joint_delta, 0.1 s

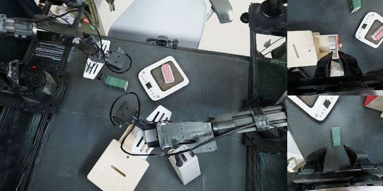R joints 22 -14 44 -12 46 41, -88 -187 99, 4 27 -96, 98 -18 0, 56. L joints 18 22 -11 -11 71 43, 115 -4 140, -13 -18 -97, -91 40 5, 16. Camera 178 -6 745, -29 -4 -96, -16 99 0

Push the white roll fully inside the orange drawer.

R497506500499499500500 L535549455446505540501
